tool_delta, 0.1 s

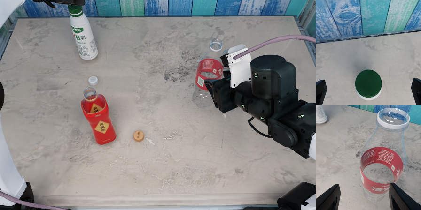R 143 504 407, -39 46 80, 90 0 44, 51. L -247 441 661, 9 66 75, 99 0 -12, 90. Camera 700, 0 83 55, 100 0 0

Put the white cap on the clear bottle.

R492467494502494500498 L485506449498499503501
